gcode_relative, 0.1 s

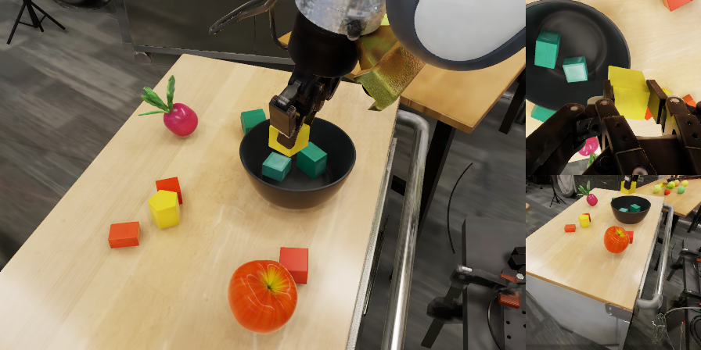R 488 -36 160, 22 -7 -97, 33 94 1, 33. Camera 389 438 549, 20 -69 -69, -96 -28 0

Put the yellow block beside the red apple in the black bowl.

G91 G1 X4.7 Y-15.0 Z-15.1 A0.0 B0.0 C-0.3 S0.0
